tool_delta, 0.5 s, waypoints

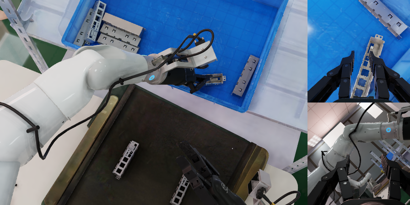R 60 761 210, -62 -47 62, 17 69 70, 57. L 145 933 486, 60 72 35, 33 17 -93, 26. Camera 1285, 0 92 39, 100 0 0

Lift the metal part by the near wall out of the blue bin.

R500500500500500500501 L500479516503504496489
